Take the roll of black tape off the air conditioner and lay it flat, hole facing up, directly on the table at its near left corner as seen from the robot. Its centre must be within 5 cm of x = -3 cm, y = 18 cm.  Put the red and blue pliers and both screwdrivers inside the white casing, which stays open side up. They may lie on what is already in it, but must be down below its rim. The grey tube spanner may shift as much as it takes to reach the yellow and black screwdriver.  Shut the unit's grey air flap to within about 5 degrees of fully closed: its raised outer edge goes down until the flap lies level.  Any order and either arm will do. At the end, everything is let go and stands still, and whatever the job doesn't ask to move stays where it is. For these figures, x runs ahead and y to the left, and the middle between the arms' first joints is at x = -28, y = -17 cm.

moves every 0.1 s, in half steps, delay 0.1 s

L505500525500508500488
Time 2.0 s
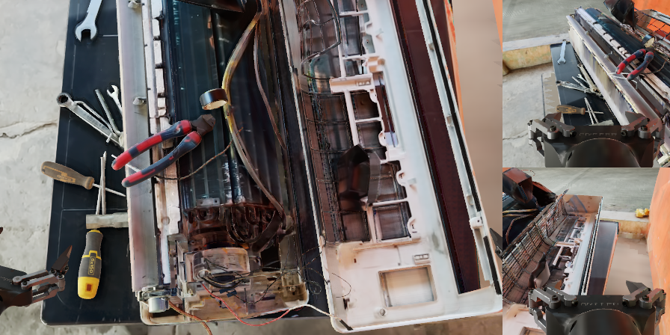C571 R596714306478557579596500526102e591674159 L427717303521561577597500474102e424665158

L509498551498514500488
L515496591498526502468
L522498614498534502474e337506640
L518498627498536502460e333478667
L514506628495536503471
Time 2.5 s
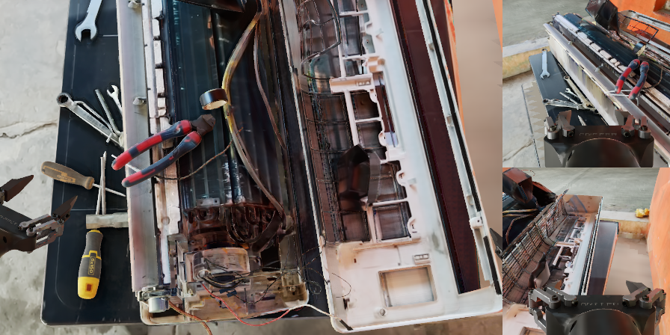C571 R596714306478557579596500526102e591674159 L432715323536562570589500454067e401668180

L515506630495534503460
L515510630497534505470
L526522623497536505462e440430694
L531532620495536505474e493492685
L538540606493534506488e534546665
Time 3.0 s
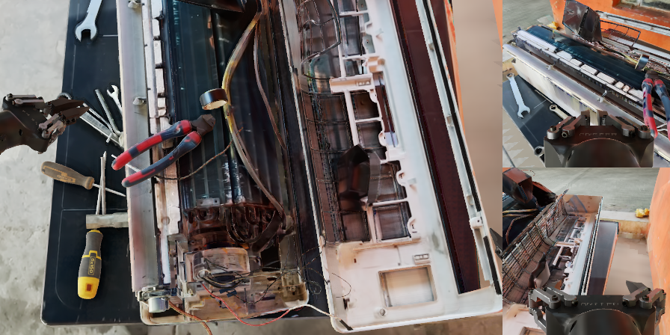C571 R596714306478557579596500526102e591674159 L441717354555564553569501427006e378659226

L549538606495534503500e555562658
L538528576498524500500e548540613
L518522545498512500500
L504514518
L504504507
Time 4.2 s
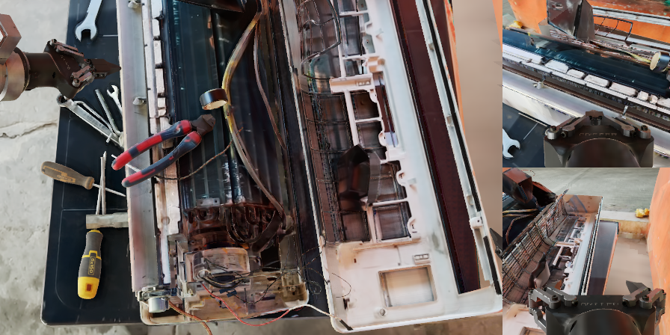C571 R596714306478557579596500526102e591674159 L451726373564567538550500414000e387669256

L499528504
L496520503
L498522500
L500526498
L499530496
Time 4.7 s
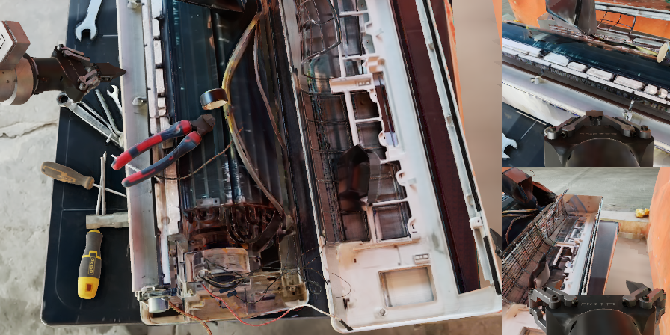C571 R596714306478557579596500526102e591674159 L451732374564566538551500414000e389671257

L501524494
L501514494
L499490494
L497472495
L497462496
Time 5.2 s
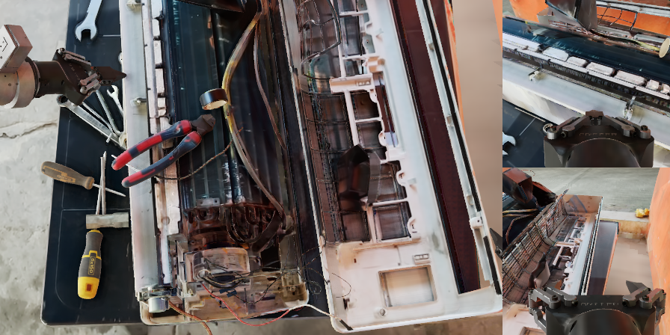C571 R596714306478557579596500526102e591674159 L451733373564567537551500414000e390671257

L498460502
L498476502
L500490502
hold
hold
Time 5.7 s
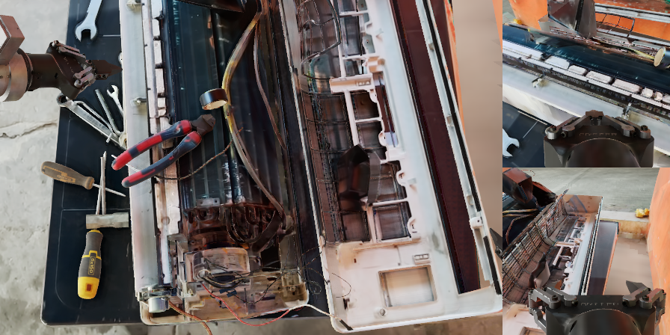C571 R596714306478557579596500526102e591674159 L450728373564567537551500414000e388668257

L480498490499508506514
L461498481499516513507
L431500473498526521509
L416506460497536527505
L411518455498540531513
L420528451499540533511
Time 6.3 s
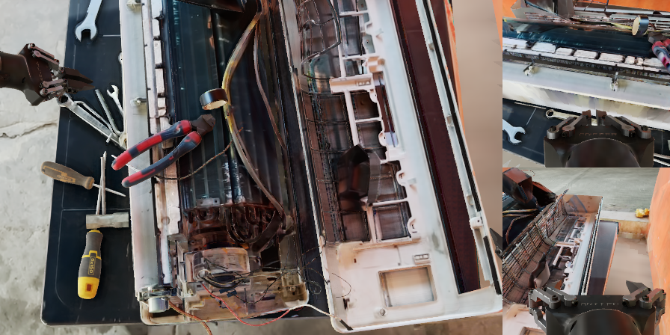C571 R596714306478557579596500526102e591674159 L436728365559578522528506404011e385662260

L435544444497542533516
L445552442496542531511
L460568437496542531515e493478506
L470578435496542531511e492480502
L480572441496538529513
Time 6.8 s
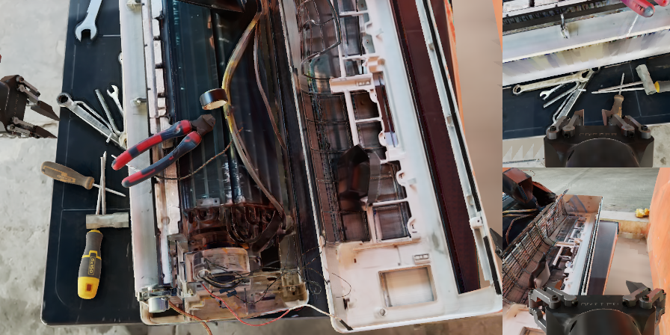C571 R596714306478557579596500526102e591674159 L421742350537593501488506401032e384657262

L485562448497532523508
L493542465499524515507
L496532472498516511500
L500514488499508506500e496488503
L505506493e497488505
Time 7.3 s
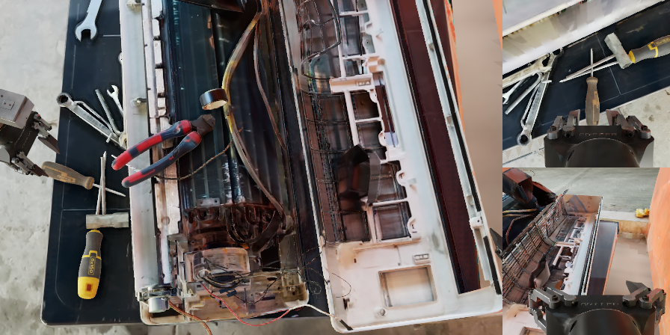C571 R596714306478557579596500526102e591674159 L418754341520598493465500406044e383656262

hold
hold
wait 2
L504516501500498500500
L511532502500494500500
L511546496
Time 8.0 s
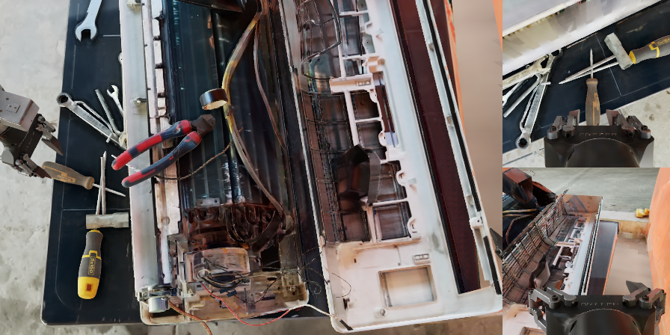C571 R596714306478557579596500526102e591674159 L419756341519598493466500406044e384655263

L509550492
L505540495
L503530495
L500514498500498500467e499494504
L499506496500500500467e496490503
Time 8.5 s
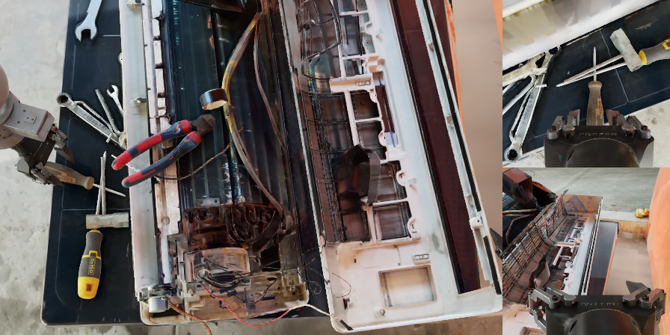C571 R596714306478557579596500526102e591674159 L421765340520598493467500405040e386659264

L496500499500500500476
L500500500500500500487
L500500500500500500487
L500500500500500500487
L498496500501500506490
L495490503505500513490
L495486503508502517490
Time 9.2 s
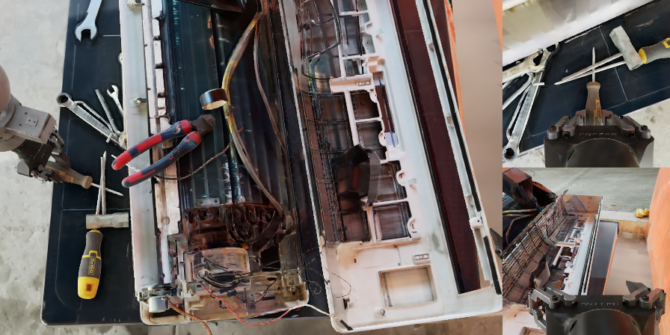C571 R596714306478557579596500526102e591674159 L420765340516599494468500405026e385657264

L495484503506502517490
L475486509504502509490
L455486518
L441474518
L451460518
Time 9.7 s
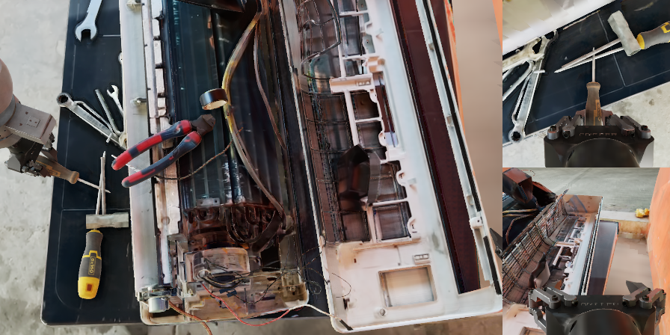C571 R596714306478557579596500526102e591674159 L413762342507600497466500406026e384655263

L472458514
L488464509e493474504
L499480504e495480505
L498492502
hold
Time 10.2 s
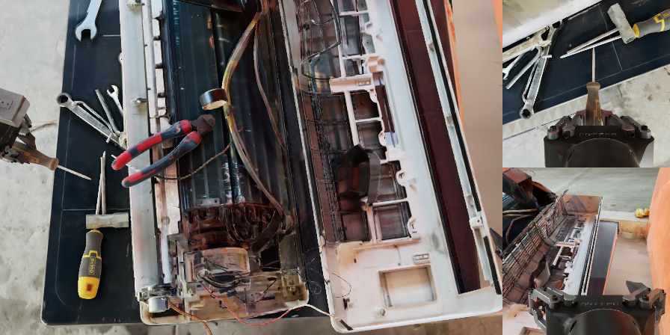C571 R596714306478557579596500526102e591674159 L407754345507600498467500406026e382650263

hold
hold
L502476500498494498490
L500452500498490498490
L499412506497482496490
L503386504496478493490
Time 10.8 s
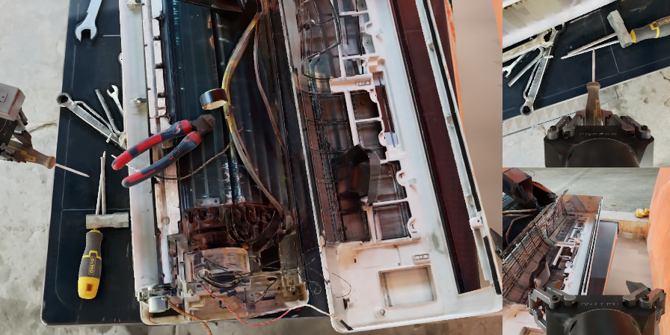C571 R596714306478557579596500526102e591674159 L407747344508600496473498404026e381647263

L506372509498476492490
L509372504496474493490
L536380495494470491490
L550388486493468493490
L580422473493470493490
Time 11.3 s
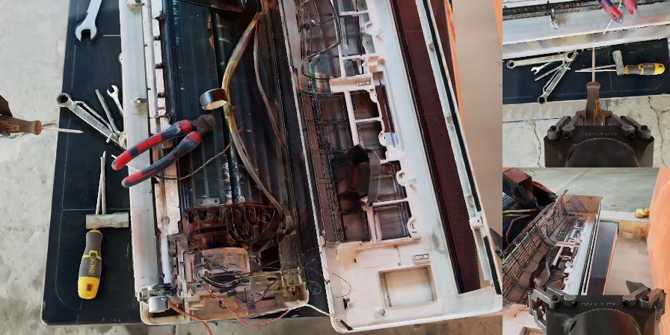C571 R596714306478557579596500526102e591674159 L413716343518598494499494400026e378635262

L601450467494470493490
L618480457493474493490
L622490460494476493490
L626500458494478493490
L617504455493478495490
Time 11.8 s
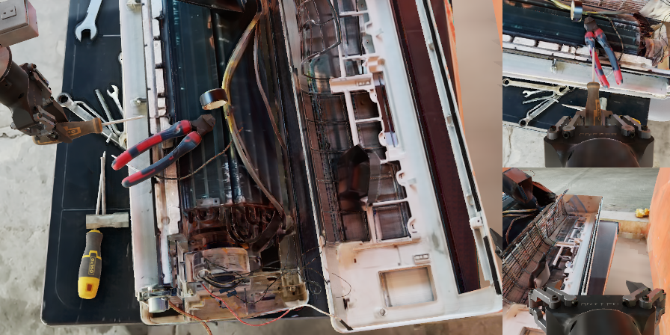C571 R596714306478557579596500526102e591674159 L444707335528596494524487404026e380620264

L620504451491468498490e582264552
L621506442490458500490e594286548
L616508439490452502490e597328543
L616510439490452502490e588378541
L624510438490458502490e572428544
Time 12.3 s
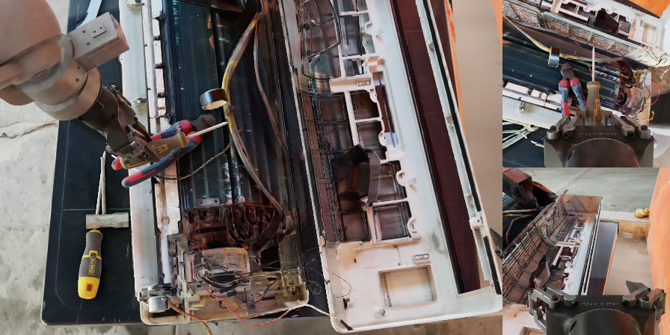C571 R596714306478557579596500526102e591674159 L471707327536593496540480411026e391592274

L628510439490468500490e564464550
L627508441491476496490
L625506452494478493490
L623504454494478493490
L623502454494478493490e584482552
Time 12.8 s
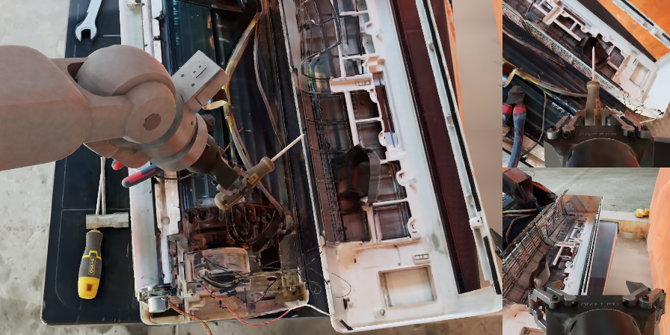C571 R596714306478557579596500526102e591674159 L503708315539592500564473429026e408583286

L621504454494478493490e584494552
L619504455494478493490
L621504454494478493490
L624502456494478493490e564560560
L626502456494478491490e556590562
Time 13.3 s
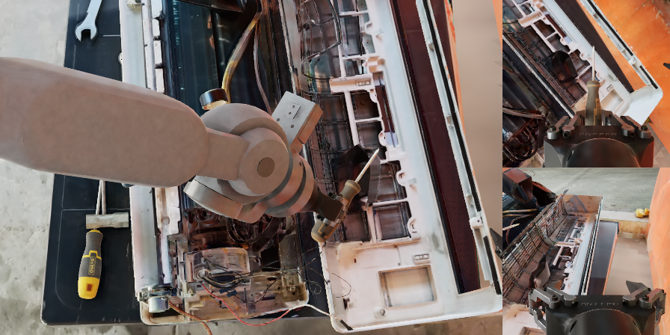C571 R596714306478557579596500526102e591674159 L534709305544590506577465447026e429586300

L628500457492476489490
L624512460492474491490
L623528462492472489490e581642546
L599564467491470488490
L575592476492466489490
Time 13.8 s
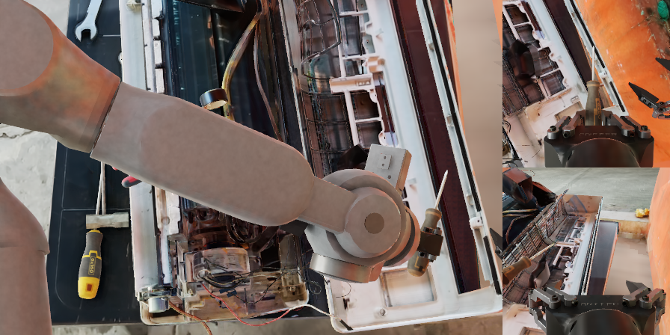C571 R596714306478557579596500526102e591674159 L565715295549586512585457469026e445616313

L534620487490468492490e525668495
L515628495492472491490e489686478
L499628496493482497490
L501616496
L501592504e487594466
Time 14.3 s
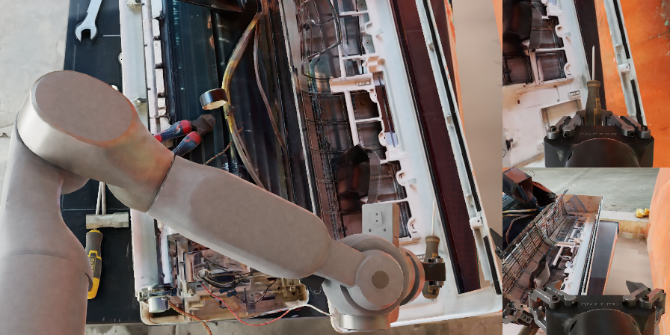C571 R596714306478557579596500526102e591674159 L572746293551584519586450489026e452651311

L498574502e480592461
L500548500
L503530505
L503514504500498498514
L500508500498500500514e494516491
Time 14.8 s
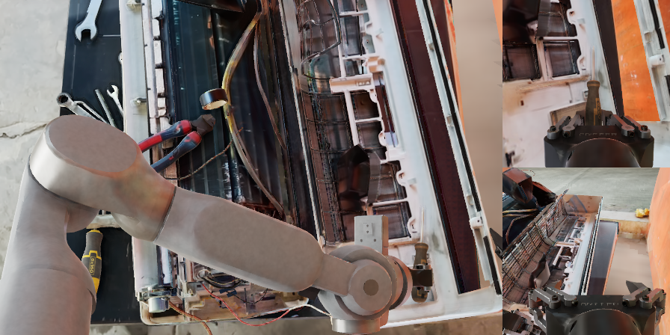C571 R596714306478557579596500526102e591674159 L572758293551584519586450490027e450663306

L502500500500500500512e494512493
hold
hold
hold
hold
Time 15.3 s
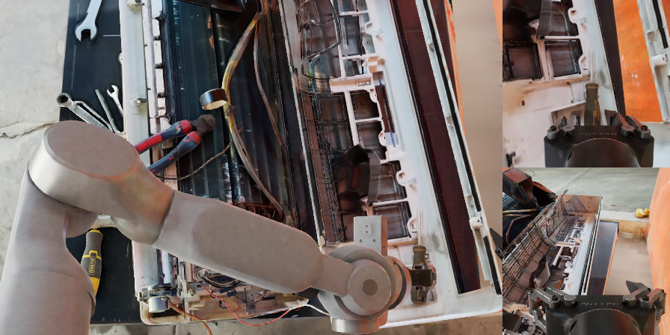C571 R596714306478557579596500526102e591674159 L572758293551584519586450490039e449665305

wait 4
L496476499
L489450498
L491406506500500502500e475480505
L494380511e477478507
L501364516500500502500
L496366519501500506500
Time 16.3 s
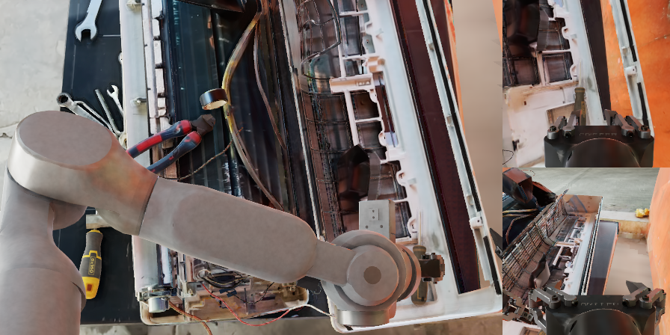C571 R596714306478557579596500526102e591674159 L569739294548586519588453491039e445660307

L476370523503500505500e484462513
L452378522504500507500e464468505
L414418518502498508500
L391444516501500506500
L369480511500500508500
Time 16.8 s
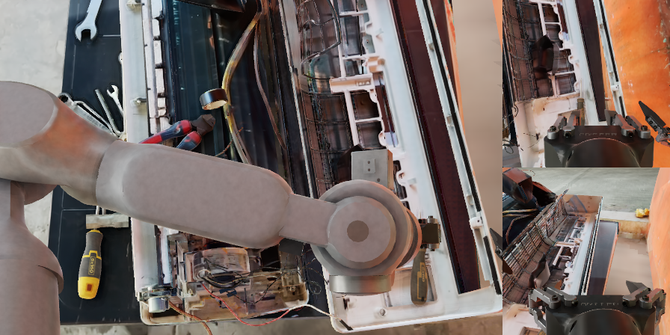C571 R596714306478557579596500526102e591674159 L555712300541589520591459492039e436649308

L371490510503500505500
L368500505502498508500e374494436
L370500502502500508500e378494423
L372500504499500506500
L370500504499498506500
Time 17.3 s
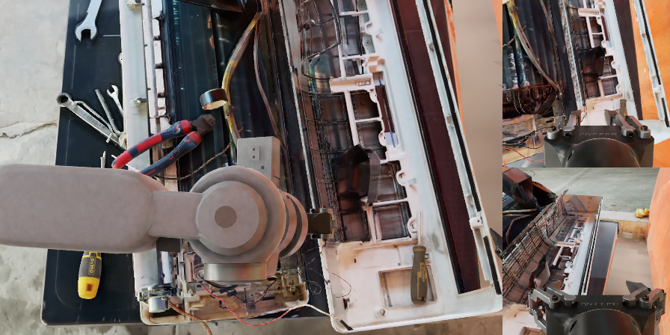C571 R596714306478557579596500526102e591674159 L521711303535591521594466493039e404644293

L369500509501498506500
L371500508501500506500
L369500509501498506500e417472364
L369500509501498506500e432472361
L369502509500498508500
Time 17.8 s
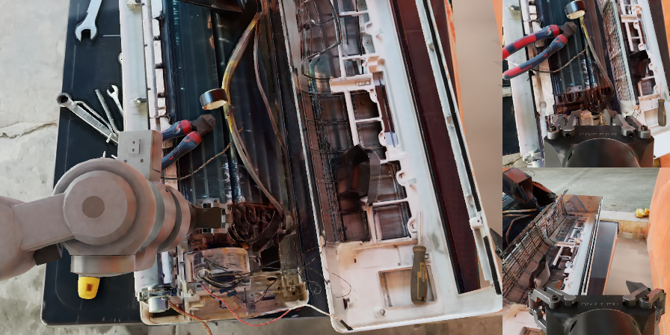C571 R596714306478557579596500526102e591674159 L486711305529593522596472493039e378635262

L369502511500496508500
L366502513502496508500
L364504512502496508500
L369520507500496508500
L371536500500496508500
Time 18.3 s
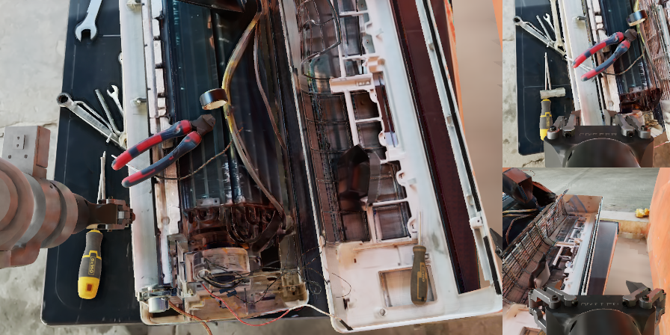C571 R596714306478557579596500526102e591674159 L453713307522595523598479494039e370624231

L395570485498496509500
L401602474499498513500e505444485
L440622457496496511500e501476516
L480626453498498509500
L502616461
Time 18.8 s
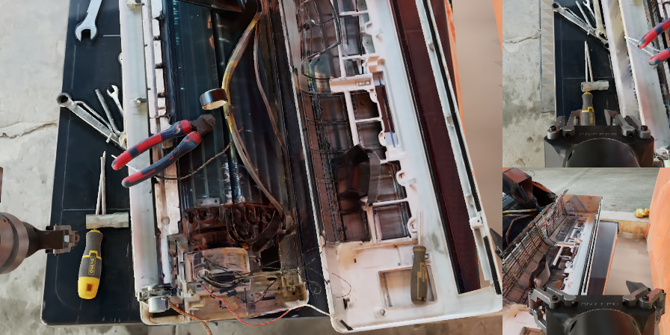C571 R596714306478557579596500526102e591674159 L432734303513596525599488496039e371616225

L505604466496498503500
L501574487496498503508
L501552496496498501508
L495524505500498502506
L495510497
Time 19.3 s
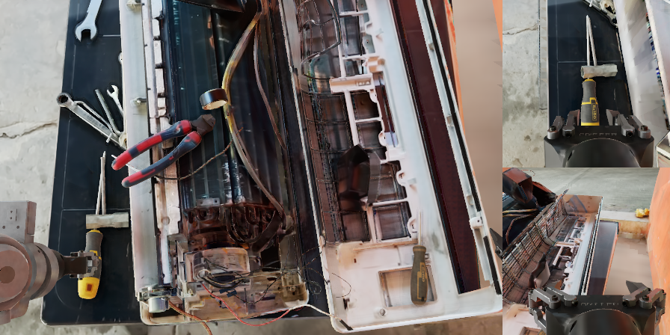C571 R596714306478557579596500526102e591674159 L434753299511596524599489497045e370626232

L497502496
L497502496
L497502496
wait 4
L498518502
L499534504
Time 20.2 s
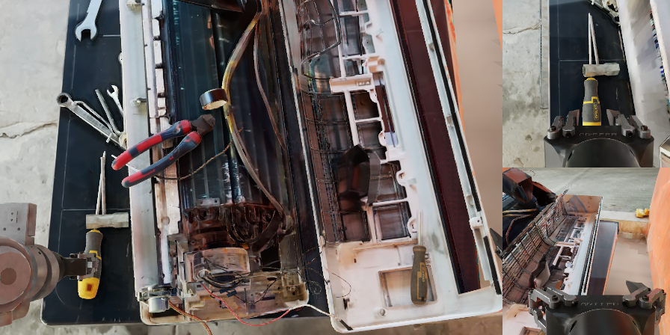C571 R596714306478557579596500526102e591674159 L433755299510596524599490497046e370627233

L501544506
L500544510500498500500
L502536508
L501526506
L501512504500500500471
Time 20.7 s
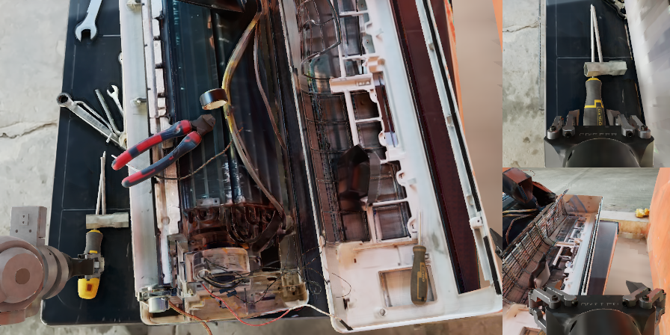C571 R596714306478557579596500526102e591674159 L433764301510596524599490498046e371633236

L500504502500500500471
L500500500500500498479
L500500500500498498485
L500502500500498500485
L500502500500500500485
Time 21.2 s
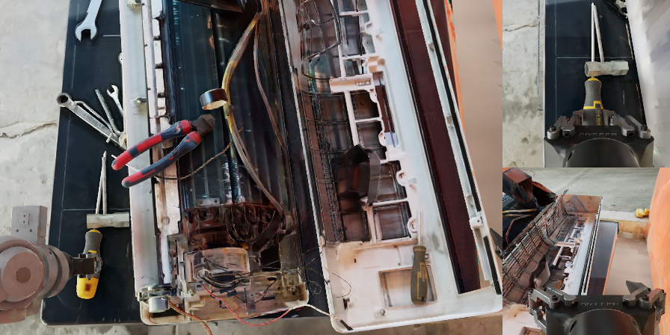C571 R596714306478557579596500526102e591674159 L433765301511596524599489498033e371634236

L494500481
L486498462
L471496459
L463492471
L465464491
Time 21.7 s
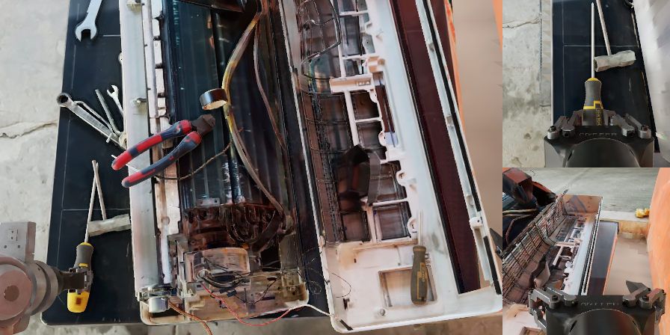C571 R596714306478557579596500526102e591674159 L429765295511596524599489498033e370628233

L475438497
L491436508
L498450509
L503472505
L504488507
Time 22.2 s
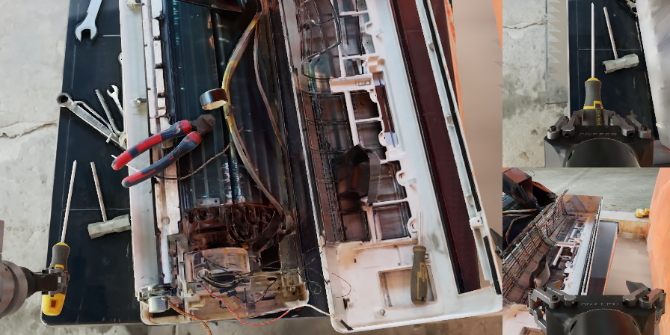C571 R596714306478557579596500526102e591674159 L423754293510597524599490498033e370617228

L506494507
L506494507
L506496507
L503496505
L503496505
L501498504
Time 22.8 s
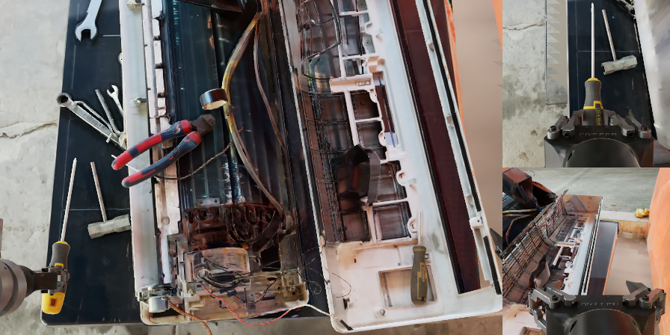C571 R596714306478557579596500526102e591674159 L424753294511597524599489498033e371616227

hold
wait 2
L500476508
L499452516
L501414536501502496490
L503392542501502494490
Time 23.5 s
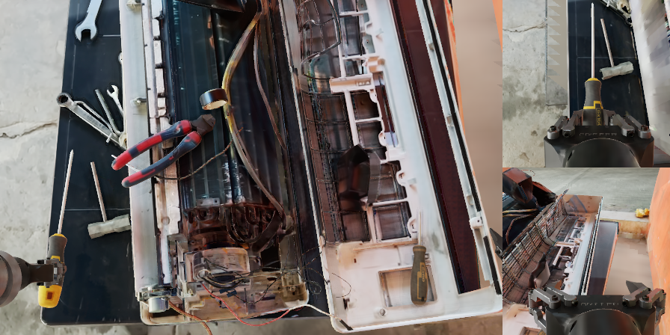C571 R596714306478557579596500526102e591674159 L424744296513597523599488498033e371612224

L503378554503502493490
L511376551503502493490e512450479
L532382546505502493490e511454496
L557394537502504491490
L594426519500506492490
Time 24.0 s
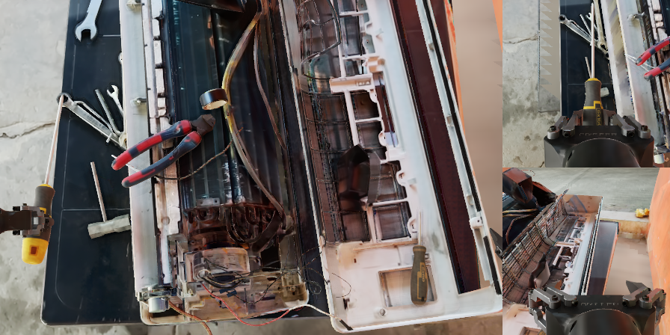C571 R596714306478557579596500526102e591674159 L429716308519595524598481497033e373604220

L612452509501504494490
L635480490500506490490e485566554
L635494490502504491490e484646559
L635502482500504492490
L644498484502504489490
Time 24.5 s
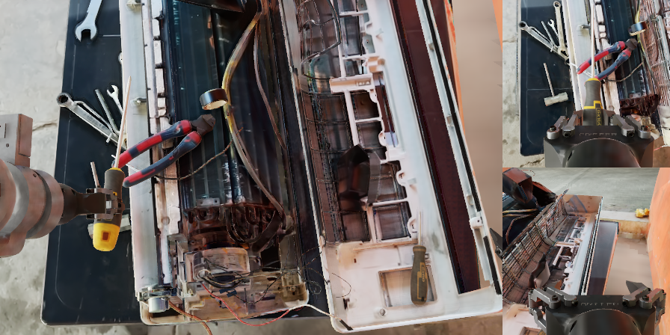C571 R596714306478557579596500526102e591674159 L457708308525594524597475496033e372623233

L641496489502504491490e569704594
L641498483500506492490
L638500484500506492490
L635502482500504492490e569538614
L631504483500504492490e568510621
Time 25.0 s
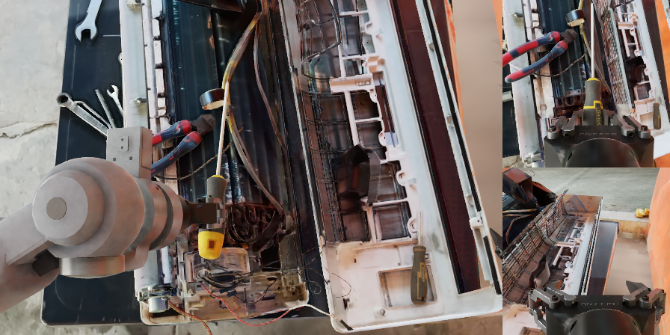C571 R596714306478557579596500526102e591674159 L493708306532591524595468494033e389668257

L629504483501504494490
L629506483499504494490
L630506485499504494490e601504602
L628508488499504496490e607500590
L628508488501504496490
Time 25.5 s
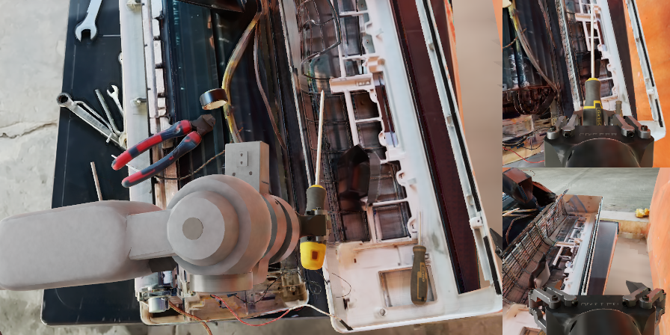C571 R596714306478557579596500526102e591674159 L527708302539589524592461492033e411672284

L624520489501502494490
L622530487499502494490e600508540
L602566487498502492490e566508521
L581594497501502494490
L539628492497502496490
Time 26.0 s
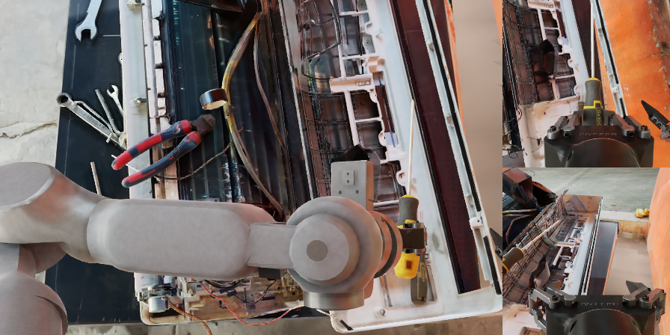C571 R596714306478557579596500526102e591674159 L560719299547585524588454489033e434677294

L517636494497502495490
L495638495
L495630497
L495604497
L493584497e499532464
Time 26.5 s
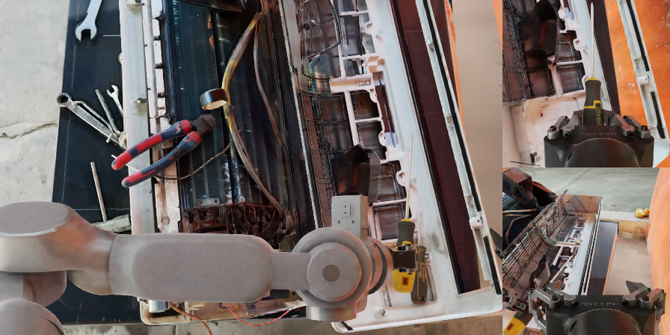C571 R596714306478557579596500526102e591674159 L563747299550583523586451488033e433685286

L498554498e500526469
L499538496
L502516500500500500514
L499508496500500500513
L501502494500500500511
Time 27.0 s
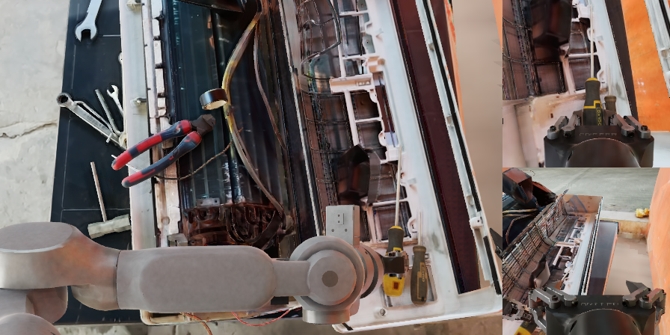C571 R596714306478557579596500526102e591674159 L562757299550584523587452489038e433689282

L501502494
L501504494
L501504494
L499504496
hold
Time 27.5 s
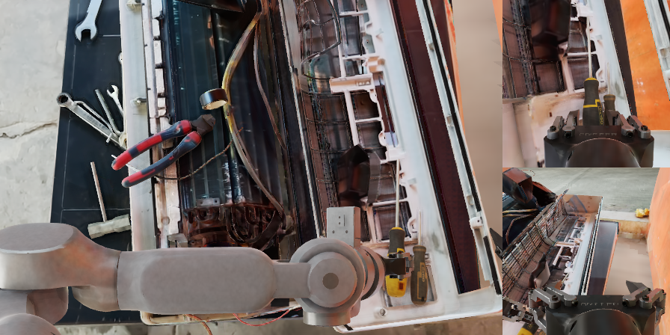C571 R596714306478557579596500526102e591674159 L562757299550584523587451489045e433689282

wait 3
L495476497
L491452496
L495408507502498498500
L495382515502494498500
L500364520501492496500e510488516
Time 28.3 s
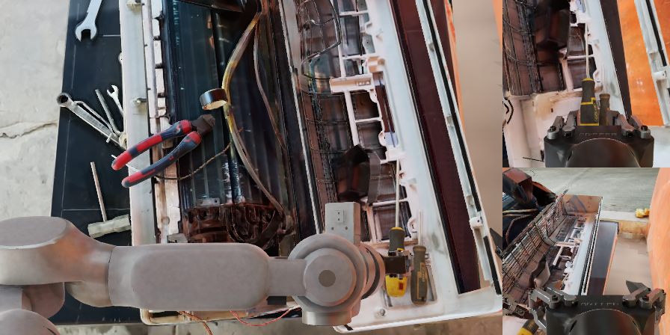C571 R596714306478557579596500526102e591674159 L559747298548585523588453491045e432687284

L503362522501492496500e517486523
L490368531501492496500
L472374543501490496500
L440402557501488496506
L420424566502488498506e420432519
